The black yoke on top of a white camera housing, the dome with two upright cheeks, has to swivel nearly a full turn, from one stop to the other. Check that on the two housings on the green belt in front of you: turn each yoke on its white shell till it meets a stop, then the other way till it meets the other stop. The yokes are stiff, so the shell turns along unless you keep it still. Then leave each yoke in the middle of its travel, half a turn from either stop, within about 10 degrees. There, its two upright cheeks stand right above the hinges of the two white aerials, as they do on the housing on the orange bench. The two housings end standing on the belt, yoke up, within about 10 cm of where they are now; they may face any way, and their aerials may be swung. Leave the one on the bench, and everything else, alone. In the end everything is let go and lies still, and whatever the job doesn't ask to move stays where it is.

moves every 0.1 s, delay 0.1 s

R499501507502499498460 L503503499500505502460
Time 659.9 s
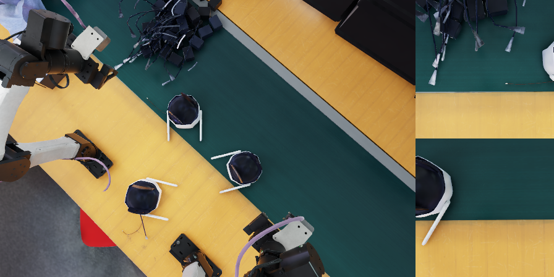C583 R544675214530590532573500431090 L427672328533588535573501432090

R499502515503497496460 L506505498500509505460
R487511529505492494475 L514511497500517509476
R476515540506488493495 L522516495499523512500
R463521548508483493500 L529518493499528513500
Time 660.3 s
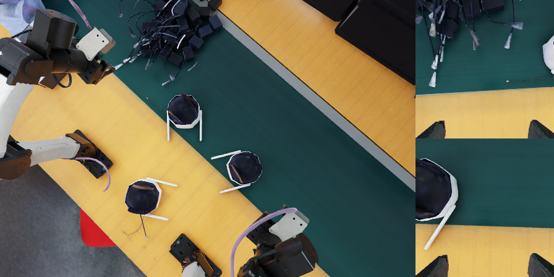C583 R542679219530589535577499437047 L429674327531590532566503425048

R459523552510482493500 L531518492500530513500
R455526554511481494500 L533517492500531513500
R453526556511481494500 L533517492500532513500
R452524557513482494500 L534517492501532512500
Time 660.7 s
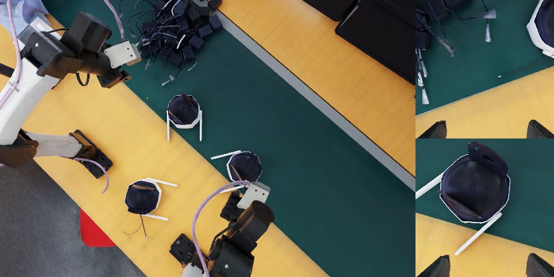C583 R522692237520586547592499461046 L442683325526595519536509407047

R451523557514484495500 L533519491501532512500
R450522556515485496500 L533519491501532511500
R449521556516487498500 L533518492501531510500
R448524556516488499500 L533519492501531510500
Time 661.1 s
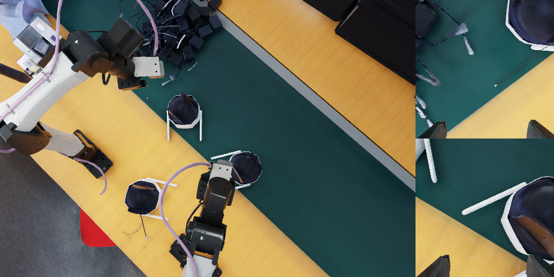C583 R505702250511582557598499481046 L452690322520597512507510401047

R446525556516489500500 L533519491501531510500
R444524555516491500500 L534520491501531509500
R443522554517492501500 L534521491501531509500
R445524548516493502500 L532520491501529508500
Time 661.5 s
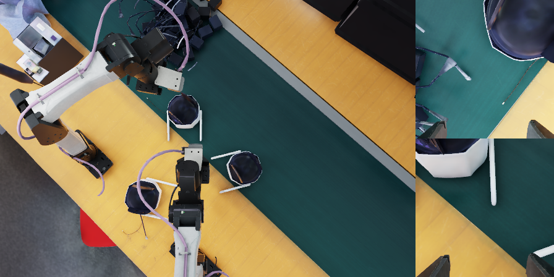C583 R486715264501577564600500498046 L464697320514599507476510403047

R449527542514494502500 L531519491501527507500
R456527534511496502500 L527517491501523506500
R461525528510497502500 L524515492501520505500
R469519523509499502500 L519512493501516504500
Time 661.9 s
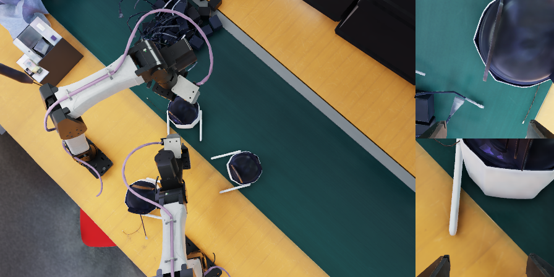C583 R467730275493573568600500510046 L476705318509599505449509414047

R475517519507500502500 L516510494500514503500
R482514513504500501500 L511507495500510503500
R487513508502500500500 L509505496499507502500
R492504507 L504503496499504502500
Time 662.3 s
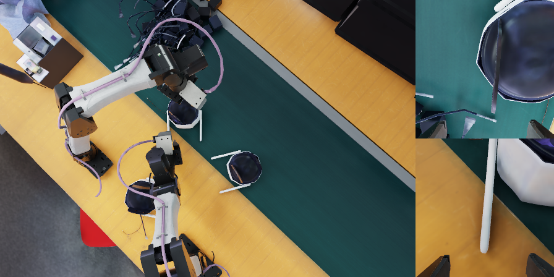C583 R461737277491572569599500512046 L480708317508600505441509420047

R495499507503501500500 L501502496499503502500
R497496507503501501500 L500501496
R497496507503501501500 L500501496
R497497506 L500501496
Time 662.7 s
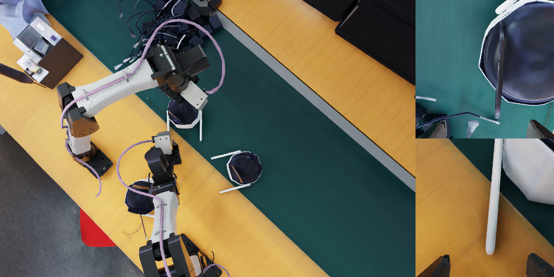C583 R460738277491572569599500512046 L481708317508600505440509421047

R497497505 L500501496
R497497505 L499501496
R498497504 L498501497
R499498503 L498501498
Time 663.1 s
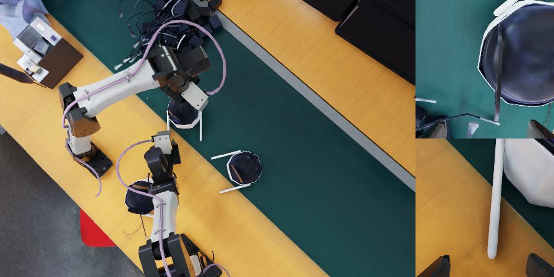C583 R460738278491571570599501512046 L481708316507600505439508421047

R500499502
hold
hold
hold
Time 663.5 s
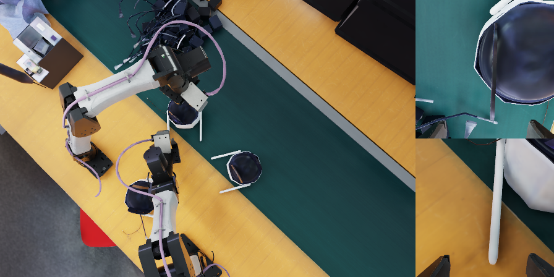C583 R460738279491570571599501512046 L481708316506600504438507422047

hold
R501504501 L504504495499502501500
R502508501 L508508491498505503500
R502513506 L507514491498504504500
R502516510 L504519494497503505500
R502515513 L499521498497501506500
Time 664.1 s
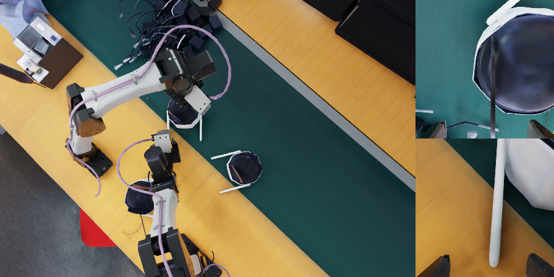C583 R459742280492571570599500512046 L483712314503600503435504424047

R501512515 L497524500496500507500
R502506513502499500484 L497517500497500505481
R503503510502500500484 L498509500498500503481
R503501505501499500474 L498501500499499501462
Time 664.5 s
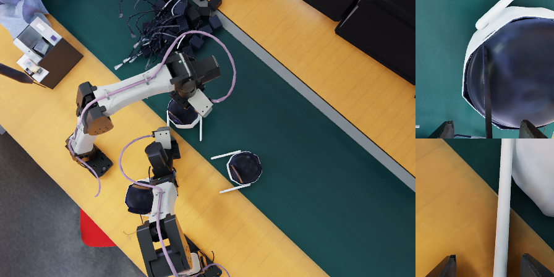C583 R459745283492571570599500511035 L483718314497600500435498424034

R504500502500499500481 L498499500500499500471
R504500501500499500490 L498500500499499500490
R504501500 L497500500
R503501500 L497500500
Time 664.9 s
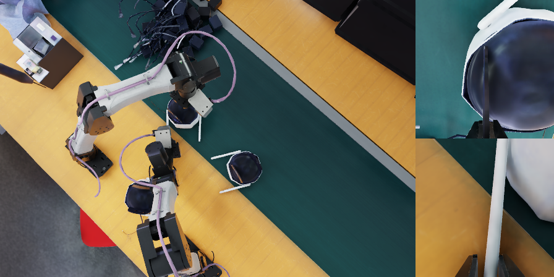C583 R459745284492570571599500511012 L483718314497600500434498425003

R503501500 L498500499
R506501497500499500495 L497501500500483499498
R509501494500499500495 L497501502500467499498
R508501494 L492501505500446498498
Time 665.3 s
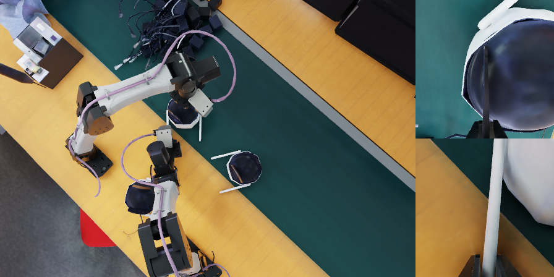C583 R460745284492570571599500511009 L483718314498600501439499421003

R504499495 L487501506498431498498
R500497497 L482501504498420497498
R500496497 L480502501498415497498
R500496497 L479502495498412497498
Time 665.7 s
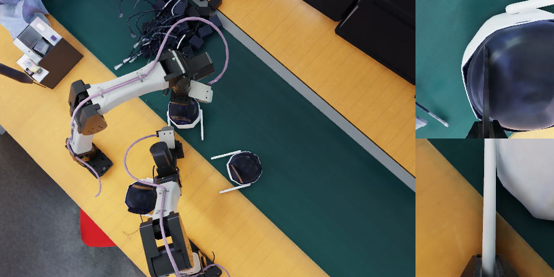C583 R462746283492570571599500511008 L478718316498600501495501400003

R500496497 L480501491498410498498
R500496497 L482501487498409498498
R499496498 L484501482498409498498
R499496499 L488501480499416498498
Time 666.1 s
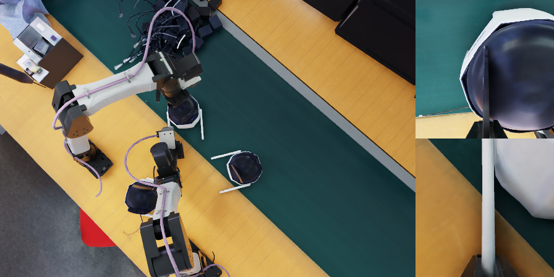C583 R462746283492570571599500511007 L470718314498600500572501430003

R498496500 L491501478500424499498
R498497500 L495501480500442500498
R498497500 L498501482500458500498
R498497501 L500501486500469500498
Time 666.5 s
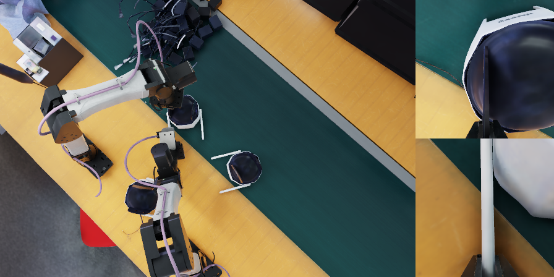C583 R462746282492570571599500511007 L466718309499600499600501490003

R498497501 L500501488501474500498
R498497501 L501501488501477500498
R500500500500500500500 L500500500500500500498
R500500500 L500500500500500500498
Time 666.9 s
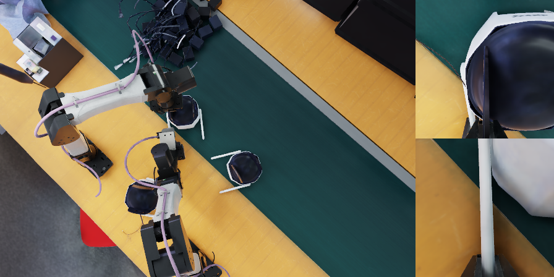C583 R463746282492571570599499512007 L466718306498600500600502510003

hold
hold
hold
L501500503499523500498
L501501505498547500498
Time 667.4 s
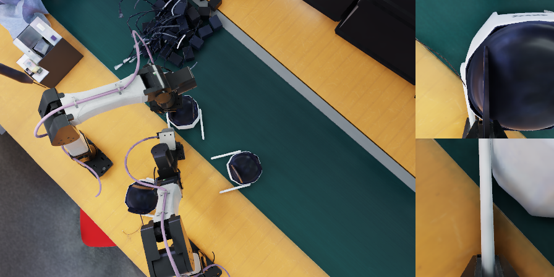C583 R463746282492571570599500512007 L466718306498600500600502507003

L503501511498567500498
L505501515498578501498
L509502515498584502498
L512502514497587502498
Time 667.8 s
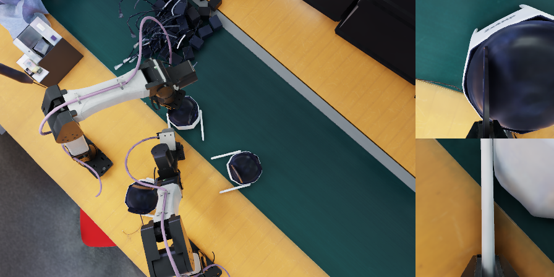C583 R462746281491571570599500512007 L468718311499600500589501454003

L514502510497588503498
L516502507497589503498
L517502501497589503498
L517502499498588503498
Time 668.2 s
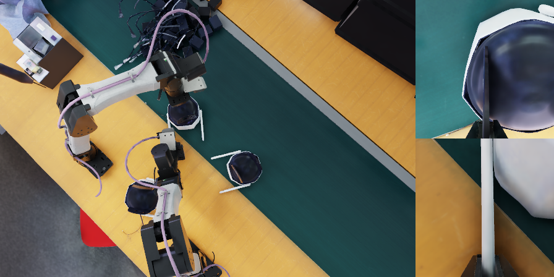C583 R462746282491571570599501512007 L475718316498600499518499402003

L517503494499588503498
L518503490500589503498
L517503486500589502498
L515503483501589502498
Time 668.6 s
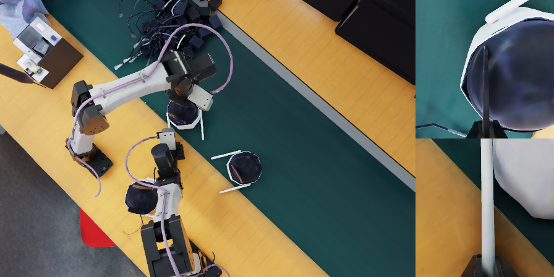C583 R462745282491570571599501512007 L482718314499600499448499415003

R501502499 L512504481501587502498
R500502499 L510504480502586501498
R500502499 L505504481501567502498
R500502499 L501504482501549502498
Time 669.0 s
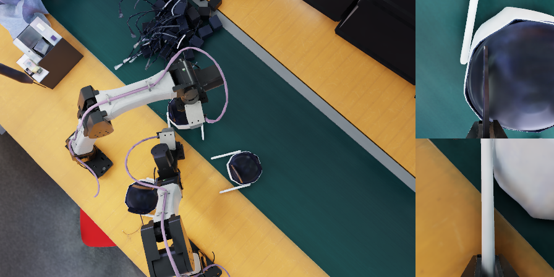C583 R463745282492570571599500511007 L486718307499600500401499487003

R500502498 L499504489501530502520
R500503498 L498504494501518501520
R500502498 L499503497501510501515
R500502498 L501499499501506499500
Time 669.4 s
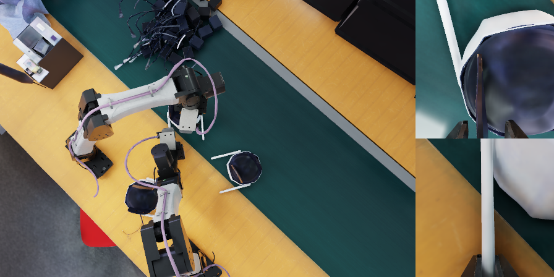C583 R463745282492570571599500511007 L485720304496600500401496510022

R500502498 L502497500501504499500
R500502499 L502498500501503499500
R499502499 L501488500502487497524
R499502499 L502479500502471494524
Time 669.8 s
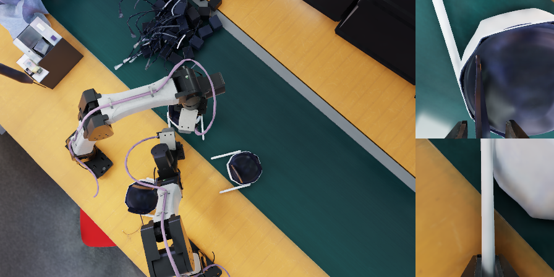C583 R463745282492570571599500511007 L486720304497600500401497512028

R500502499 L500468501502448490513
R499502499 L499457502502430487500
R499502499 L492463504499419487500
R500502499 L487474507497413488500
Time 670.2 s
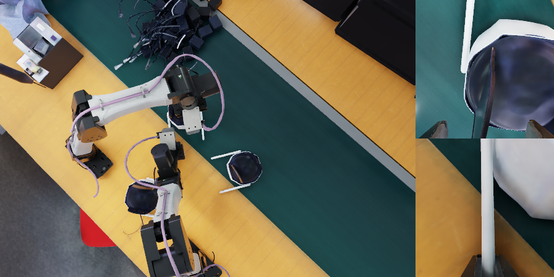C583 R463745282492570571599500511007 L485713304503600502405504468046

R500502499 L475488508494410491500
L469494510493409492500
L465493512493406492500
L466490512493405492500
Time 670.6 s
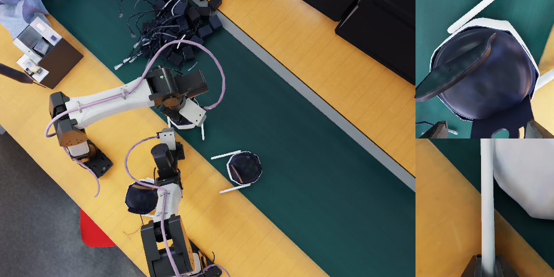C583 R463745282492570571599500511007 L474711303505600502469504405046

L475490510493404492500
L482492508493404492500
L491494506493405492500
L496494505493405492500
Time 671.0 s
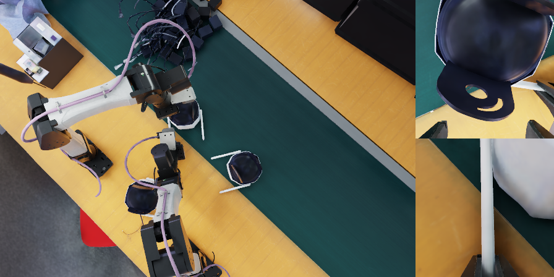C583 R463746282492570571599500511007 L466710304505600502544499410046

L500493507493405492500
L500493507493404492500
L500494507495428494500
L499493507497453495500
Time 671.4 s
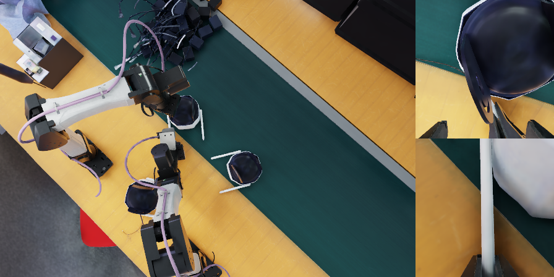C583 R463746282492570571599500511007 L466710304508600502598493482046

L499493507499473496500
L499493507501484497500
L499493507502490498500
L499493507502493498500
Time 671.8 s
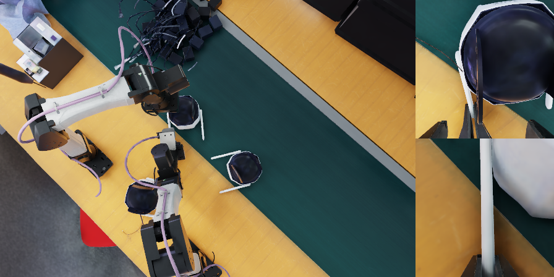C583 R463746282492570571599500511007 L466710304508600501600492499046

L499493507502494498500
L499493506502496498500
L500494504502497498500
L501496503
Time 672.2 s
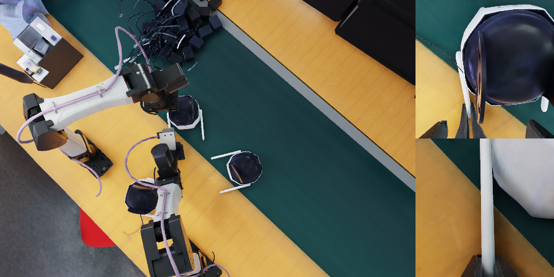C583 R463746282492570571599500511007 L466708305510600502599490505046

L501499502
L500500502
L500500502
hold
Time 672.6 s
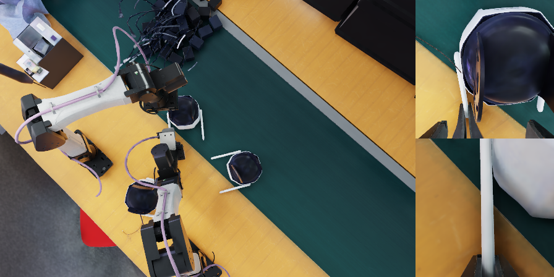C583 R463746282492570571599500511007 L466708305510599503599490506046

hold
hold
hold
L500511503499505504500
L501521506498510508500
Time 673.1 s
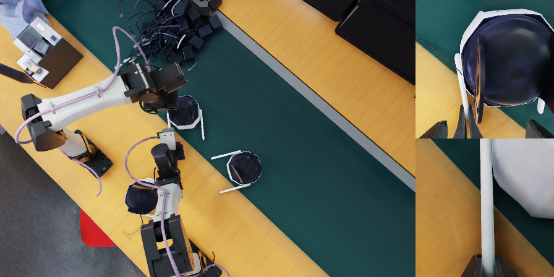C583 R463746282492570571599500511007 L466708306510599504599490505046

L501528505497510510500
L499535503495508512500
L497528499496505510482
L497519499497503507482
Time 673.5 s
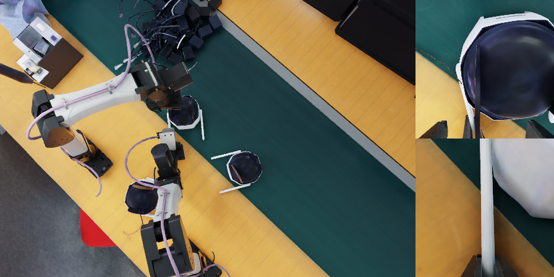C583 R463746282492570571599500511007 L467714307504600501600496499042

L497512498498502505462
L497510498498502505472
L497510498498502504490
L500510499498502503500
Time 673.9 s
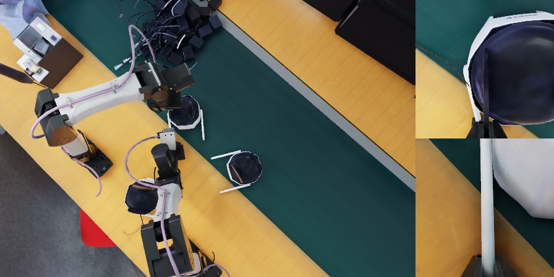C583 R463746282492570571599500511007 L466715307501600501600499499002

L500510499498502503500
L500510499498502503500
L500510501498525503499
L500510504498548503499
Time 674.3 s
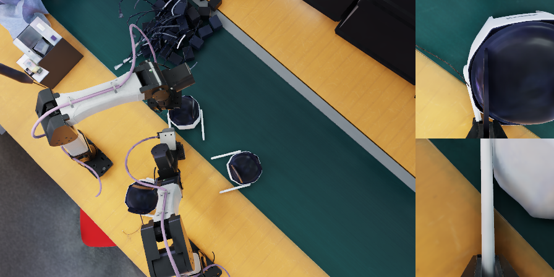C583 R463746282492570571599500511007 L466715308501600501600499496003

L502510509498567503499
L504510511497577504499
L507511511497583505499
L509511509497586505499
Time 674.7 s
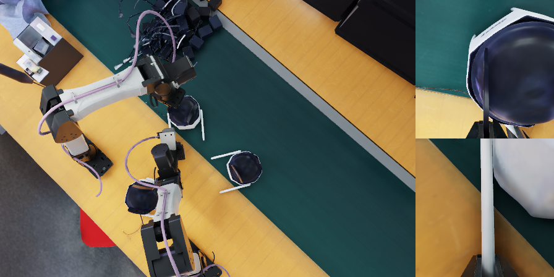C583 R463746282492570571599500511007 L469715313502600501582499443003

L511511505497587505499
L512512502498587506499
L513512498498588506499
L514512495499588506499
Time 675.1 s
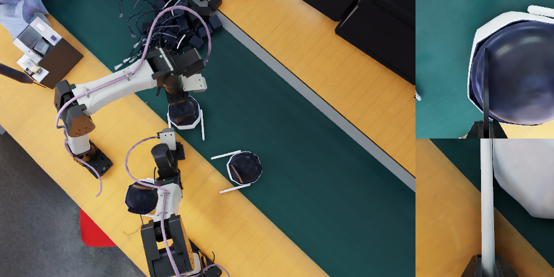C583 R463746282492570571599500511007 L476715316503600499515499401003

L513513492500588506499
L513513489501588506498
L512513485502587505499
L511513484502586505499
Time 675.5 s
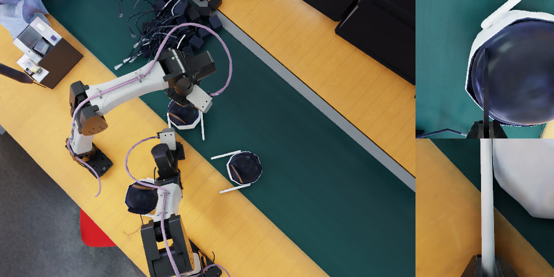C583 R463746282492570571599500511007 L483715313503600498437500422003

L507513485502568505499
L505513487502551504499
L501513491501537504499
L500513494501529504499
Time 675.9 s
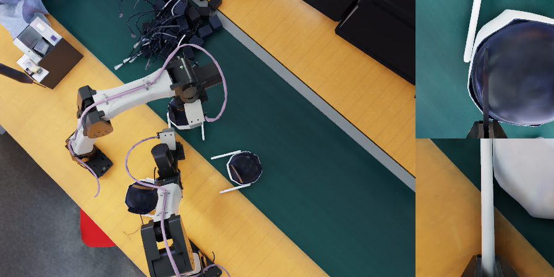C583 R463746282492570571599500511007 L486715308501600498403500474003

L499513494501525503499
L499513494501524503499
L500500500500500500499
L500500500500500500499
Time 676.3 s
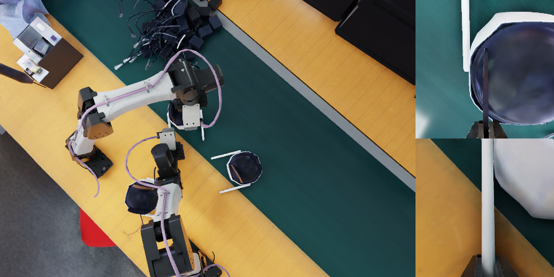C583 R463746282492570571599500511007 L486715306500600498400500490003

hold
L502500499
L498501502501482502499
L494501505501464504499
L496501511501444503499
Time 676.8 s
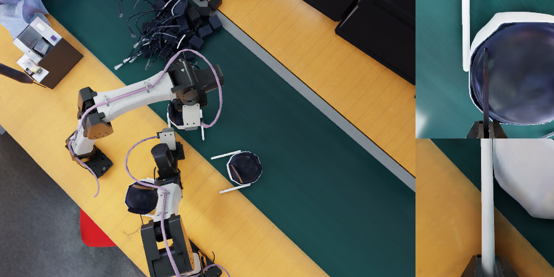C583 R463746282492570571599500511007 L486715307500600499401500484003

L497502516500429501499
L492503518499419500499
L489504518499414499499
L485504514498412499499
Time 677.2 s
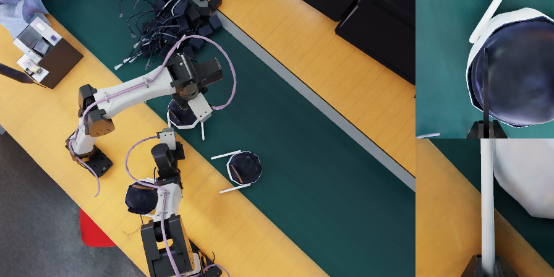C583 R463746282492570571599500511007 L485715312499600500429499430003

L481504509498411499499
L479504503498410499499
L478504498498409498499
L478505492498408499499
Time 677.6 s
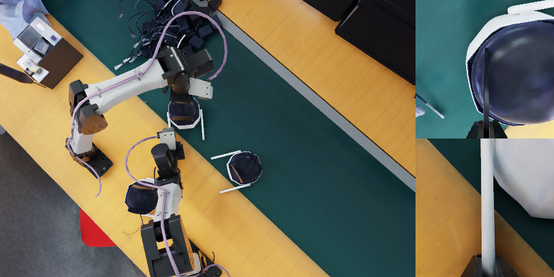C583 R463745282492570571599500511007 L477715316498600500514501401003

L479505488498408499498
L483505483498407499499
L483505478498407499498
L486505472498412499498
